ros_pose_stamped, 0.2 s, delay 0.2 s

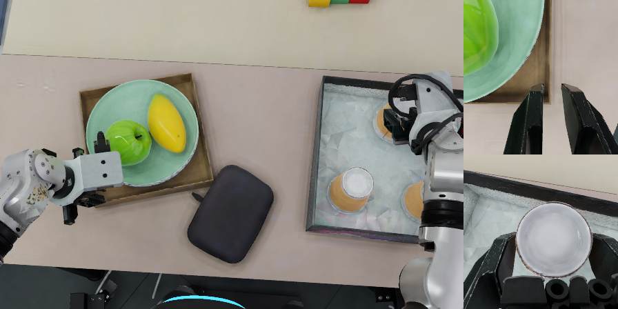R 423 -281 93, 68 15 -72, 19 -98 -2, 55. L 262 195 68, 6 -34 -94, -97 -26 3, 15. Camera 76 -23 911, 30 2 -95, 6 -100 0
right_pose: {position: {x: 0.4226, y: -0.2812, z: 0.0934}, orientation: {x: -0.923, y: -0.084, z: -0.373, w: 0.045}}
right_gripper: {position: 0.0553}
left_pose: {position: {x: 0.2616, y: 0.1954, z: 0.0678}, orientation: {x: 0.782, y: -0.599, z: 0.129, w: 0.118}}
left_gripper: {position: 0.0149}

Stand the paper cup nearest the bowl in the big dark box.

right_pose: {position: {x: 0.4208, y: -0.2839, z: 0.0761}, orientation: {x: -0.925, y: -0.086, z: -0.369, w: 0.037}}
right_gripper: {position: 0.0534}
left_pose: {position: {x: 0.2616, y: 0.1955, z: 0.0678}, orientation: {x: 0.782, y: -0.599, z: 0.129, w: 0.118}}
